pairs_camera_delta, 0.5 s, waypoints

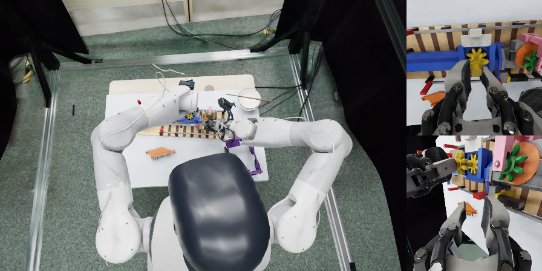R 6 -55 1198, -71 -18 68, 63 27 73, 22. L -66 -112 1222, 2 8 100, 100 8 -3, 15. Camera 1235, 0 -34 -94

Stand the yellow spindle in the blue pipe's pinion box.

R: position x=+0 y=+0 z=+0 rotation rx=+0.1 ry=+0.0 rz=+0.0 grip=+1 | L: position x=+0 y=+3 z=+9 rotation rx=+0.0 ry=-0.1 rz=+0.0 grip=-15
